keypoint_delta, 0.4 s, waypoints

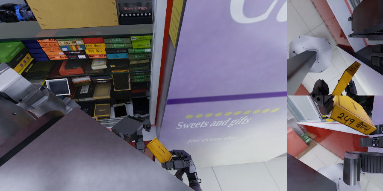R 121 721 186, -91 33 24, -40 -84 -35, 90, tips -58 -42 148, -96 -160 147, -55 -151 142, -6 -90 63. L -18 637 265, 23 88 -41, 6 40 91, 121, tips -60 51 145, -92 187 128, -70 213 122, -11 105 32. Base. Head 34 49. Camera 879, 0 75 66, 100 0 0

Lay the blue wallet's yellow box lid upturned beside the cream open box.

R499526415486410567594385636t500501500i500500500m500500500r500500501 L500500500500502504500498496t500500500i500500500m500499500 B500500500 E499500
